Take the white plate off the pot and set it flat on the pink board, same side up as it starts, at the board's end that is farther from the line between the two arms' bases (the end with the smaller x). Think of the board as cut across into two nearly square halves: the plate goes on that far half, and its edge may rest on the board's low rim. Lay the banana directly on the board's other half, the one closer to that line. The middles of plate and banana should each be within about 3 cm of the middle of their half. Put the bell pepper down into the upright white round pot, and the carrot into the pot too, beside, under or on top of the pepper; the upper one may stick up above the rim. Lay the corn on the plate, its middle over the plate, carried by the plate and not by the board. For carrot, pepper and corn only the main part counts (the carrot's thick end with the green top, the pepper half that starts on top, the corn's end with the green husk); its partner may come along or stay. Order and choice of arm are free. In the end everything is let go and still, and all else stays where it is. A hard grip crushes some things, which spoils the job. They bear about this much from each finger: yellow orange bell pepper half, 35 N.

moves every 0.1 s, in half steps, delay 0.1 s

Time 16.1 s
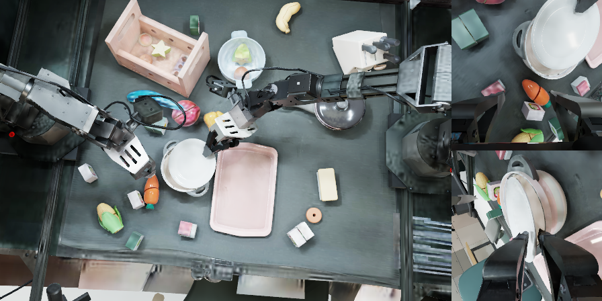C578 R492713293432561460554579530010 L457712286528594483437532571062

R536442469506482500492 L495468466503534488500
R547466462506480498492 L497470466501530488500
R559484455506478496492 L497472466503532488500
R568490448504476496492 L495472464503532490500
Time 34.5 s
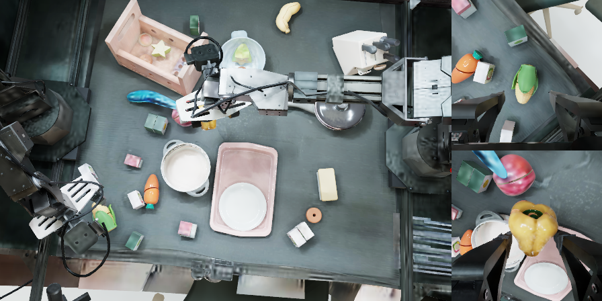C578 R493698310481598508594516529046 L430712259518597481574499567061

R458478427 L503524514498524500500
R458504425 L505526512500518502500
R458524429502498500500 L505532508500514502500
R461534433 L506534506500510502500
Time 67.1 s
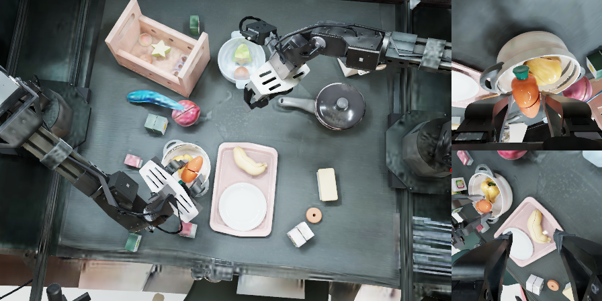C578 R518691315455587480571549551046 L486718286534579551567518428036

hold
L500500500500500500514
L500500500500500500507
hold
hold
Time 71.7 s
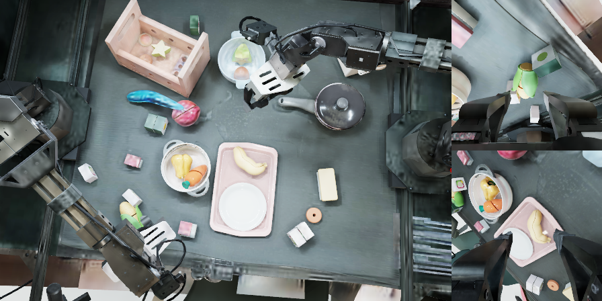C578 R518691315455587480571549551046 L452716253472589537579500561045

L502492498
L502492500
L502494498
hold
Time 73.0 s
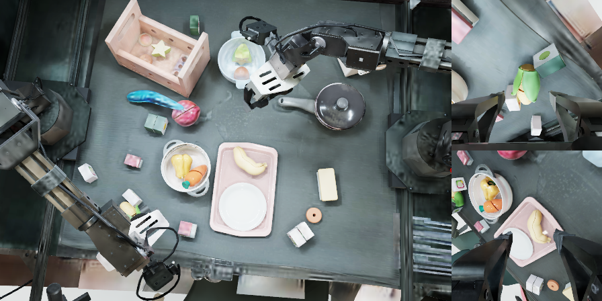C578 R518691315455587480571549551046 L450719256480594527579500561061

L489540513494504496500
L491538509
L493528509
L493528509500502500500
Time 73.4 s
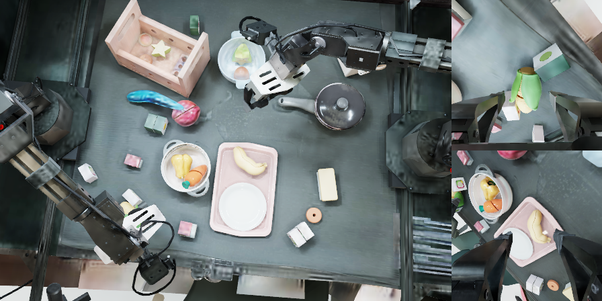C578 R518691315455587480571549551046 L449724257484596522580500560061

L491528511
L491528511
L493528511502504502500
L493530511502504502500
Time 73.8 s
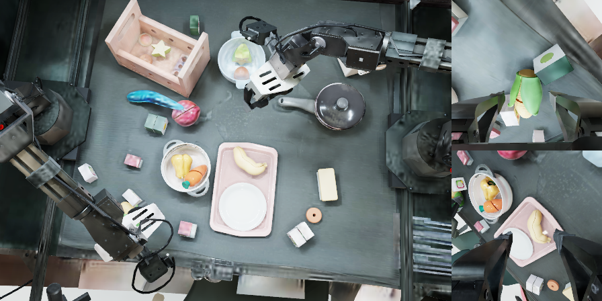C578 R518691315455587480571549551046 L449727258485597520580500560061

L493526509
L491522511
L491520511
L493518511
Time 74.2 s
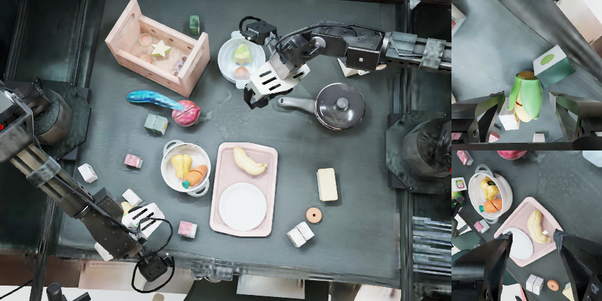C578 R518691315455587480571549551046 L448728258486597519581500559061

L493518509
L493518509
L493516509
L496510504
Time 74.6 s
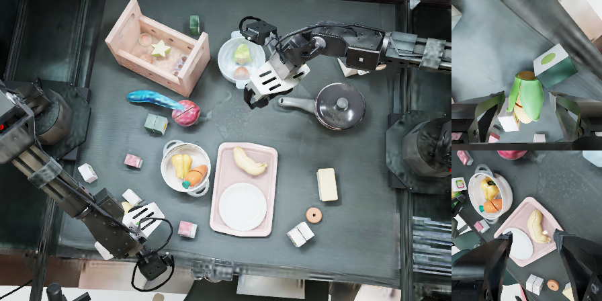C578 R518691315455587480571549551046 L448729258485597521581500559061

L498506502
hold
hold
hold
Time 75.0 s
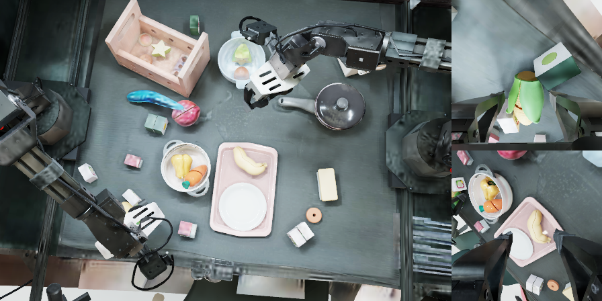C578 R518691315455587480571549551046 L448730259485596521581500559061

hold
L500500500498500498492
L498500500498500498492
L500498500500500500484
L500496498500500500484
L502496496498500498484
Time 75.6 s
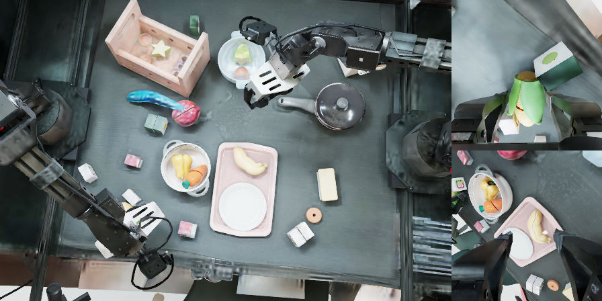C578 R518691315455587480571549551046 L447731259485596522581500558049

L502496498498500498484
L502494496498500498484
L500496498500500500492
L502496498500500500492
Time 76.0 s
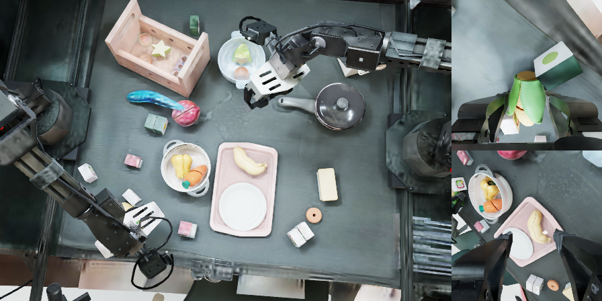C578 R518691315455587480571549551046 L447731259485596522581500558046

L502496496498500498492
L502496498
hold
hold
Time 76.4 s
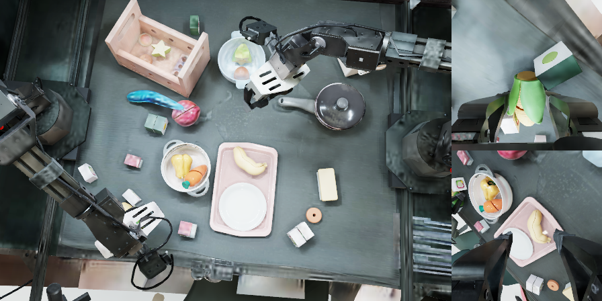C578 R518691315455587480571549551046 L447731259485597521581500558046

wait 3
L500480498
L500458498
L504440498
L508432495
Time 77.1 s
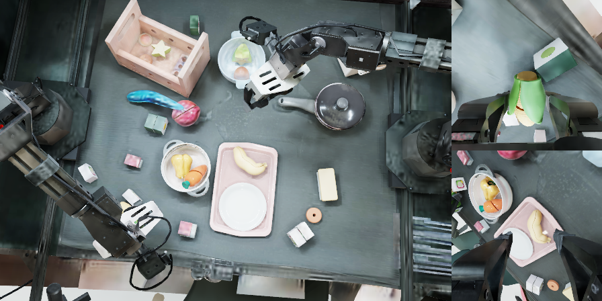C578 R518691315455587480571549551046 L447726259485597521581500558046

L534440497500506500490
L558450501500512500490
L567462507500510500490
L577476512502508500490
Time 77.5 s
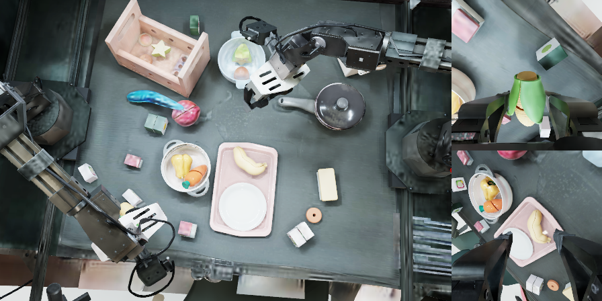C578 R518691315455587480571549551046 L453716258487597521584500554046

L581488514502508502490
L585492513502510502490
L559500511502506502490
L561502509502506502490
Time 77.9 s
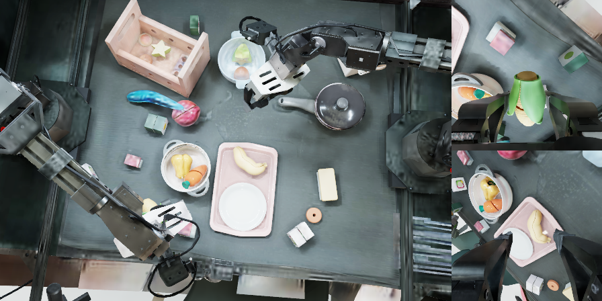C578 R518691315455587480571549551046 L466711260489597521588500548046

L571504508502510502490
L585504513502510502490
L563504513
L561510513502506502490
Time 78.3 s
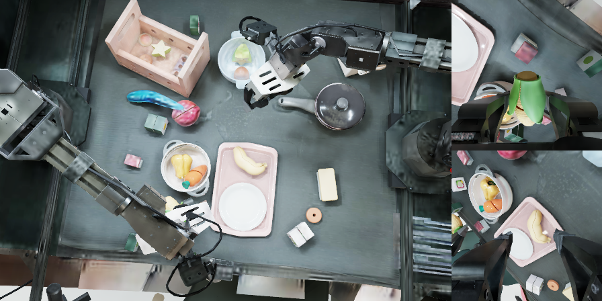C578 R518691315455587480571549551046 L477711261490597522591500542046

L571512510502508502490
L583514513502510502490
L561510513
L561514515500506502490
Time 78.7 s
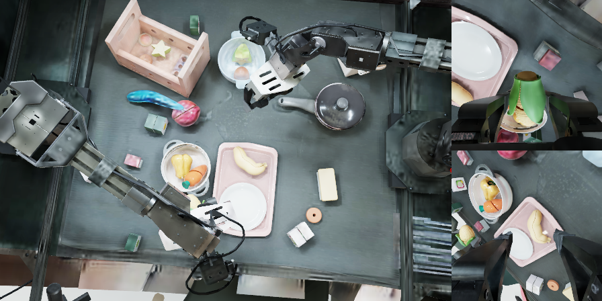C578 R518691315455587480571549551046 L487711261491597523593500537046

L573518510500510502490
L585522513500510502490
L561516515
L557524515502506500490
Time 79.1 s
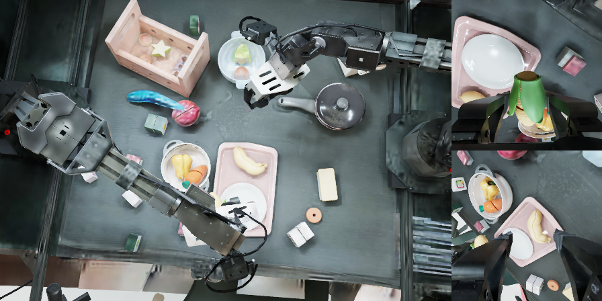C578 R518691315455587480571549551046 L500714263492597523595501531045

L559528513500508500490
L559532511500508502490
L547524514
L533528513502502500490
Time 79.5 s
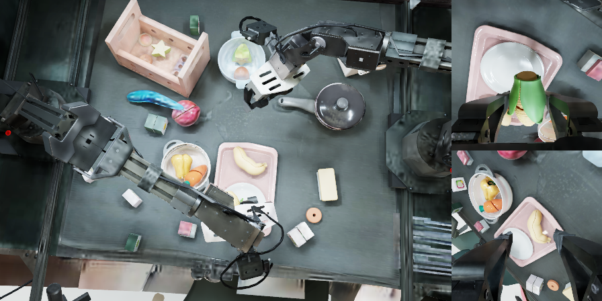C578 R518691315455587480571549551046 L508717263493597523597501526045

L523532508
L516532505
L514524505
L513520507
